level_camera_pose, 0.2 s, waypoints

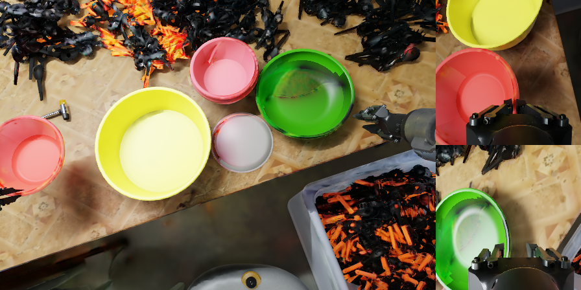R 301 771 258, -23 89 38, 69 43 -58, 37. L -492 678 76, 21 93 31, 16 28 -95, 7. Camera 865, -7 96 25, 100 7 0
R575693314477589538569543442037 L377670269521593531516528405007

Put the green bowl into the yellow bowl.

R573691317477588541575543449038 L377670269521593531516528405000
